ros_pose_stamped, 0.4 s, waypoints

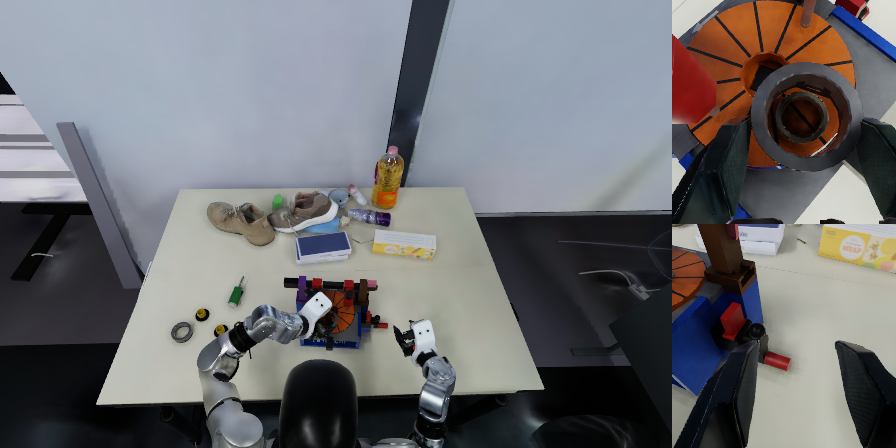R 323 -195 125, 84 40 -36, 43 -90 -2, 42. L 322 13 123, 49 -50 -71, -71 -71 1, 56. Camera -84 -17 987, 66 2 -75, 7 -100 3
right_pose: {position: {x: 0.3229, y: -0.1952, z: 0.1254}, orientation: {x: -0.805, y: -0.175, z: -0.551, w: 0.130}}
right_gripper: {position: 0.0422}
left_pose: {position: {x: 0.3223, y: 0.0127, z: 0.1226}, orientation: {x: 0.855, y: -0.354, z: 0.349, w: 0.149}}
left_gripper: {position: 0.0556}

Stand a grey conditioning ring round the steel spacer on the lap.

right_pose: {position: {x: 0.3230, y: -0.1946, z: 0.1253}, orientation: {x: -0.805, y: -0.175, z: -0.551, w: 0.131}}
right_gripper: {position: 0.0423}
left_pose: {position: {x: 0.3242, y: 0.0076, z: 0.1158}, orientation: {x: 0.851, y: -0.357, z: 0.356, w: 0.147}}
left_gripper: {position: 0.0142}
